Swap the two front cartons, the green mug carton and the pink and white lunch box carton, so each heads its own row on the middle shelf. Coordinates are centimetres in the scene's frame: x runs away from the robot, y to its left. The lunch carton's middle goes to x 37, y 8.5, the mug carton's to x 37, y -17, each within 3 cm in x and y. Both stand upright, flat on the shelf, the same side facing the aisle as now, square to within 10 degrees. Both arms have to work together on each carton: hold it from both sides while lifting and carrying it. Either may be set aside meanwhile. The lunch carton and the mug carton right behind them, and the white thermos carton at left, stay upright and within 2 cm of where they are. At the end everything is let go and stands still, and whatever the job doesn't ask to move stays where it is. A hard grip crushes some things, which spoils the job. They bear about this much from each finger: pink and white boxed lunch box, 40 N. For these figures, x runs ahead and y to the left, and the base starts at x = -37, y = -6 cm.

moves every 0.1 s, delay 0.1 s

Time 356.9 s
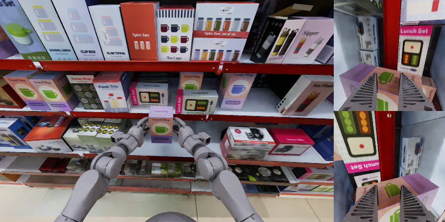C543 R514642378467530589496594467060e563607219 L476643379530531590502405532059e419600224 E500542

R496512495502498500500 L515513499
R493507495 L513508499501502499500
R493507495501497501500 L513508499
R495509496502497501500 L515510499502502500500
R497512496502497501500 L516512498502502500500
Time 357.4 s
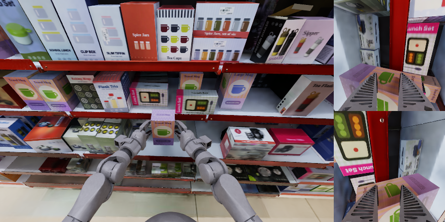C543 R517649378467528590496595469060e564607219 L479649379530530591502405530059e422601225 E500542

R496512496502497501500 L515513499502502499500
R495511497 L515512499502502499500
R496511498502498500500 L515511499502502500500
R497511498 L516511499502502499500
R496511497502498500500 L516512500
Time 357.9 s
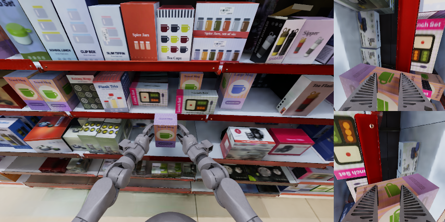C543 R520656377467526591496596472060e566607220 L482656379530527592502404527059e424602227 E500542

R494506497501497501500 L513507500
R494506498502497501500 L513507500502502500500
R495508498502498501500 L515509500503502500500
R496512498502498500500 L516512499
R495510498502497500500 L514511500502502499500
